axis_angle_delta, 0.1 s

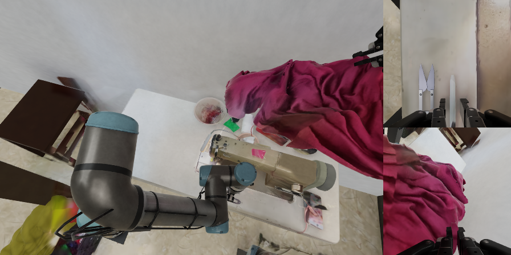R 449 -191 715, 33 41 -85, 68 52 52, 10. L 280 -90 18, -1 0 -100, 100 0 -1, 24. Camera 71 35 996, 43 14 -89, 30 -95 0

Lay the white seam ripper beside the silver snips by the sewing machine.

right position: 0.0 0.0 0.0; rotation: -0.10 -0.88 0.46 0.1; gripper: 0.0
left position: 0.0 -0.1 0.7; rotation: -0.24 0.97 -0.07 0.1; gripper: 2.4
